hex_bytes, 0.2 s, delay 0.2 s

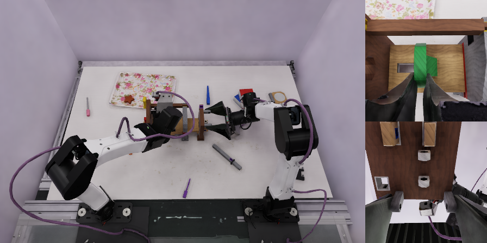R 113 840 532, -93 38 -1, 1 0 -100, 76. L -67 830 524, -1 51 86, 100 -1 2, 14. Camera 952, 0 85 53, 100 0 0

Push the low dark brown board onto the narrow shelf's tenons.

8027FB8077F68087F696D800800800800800800FFF
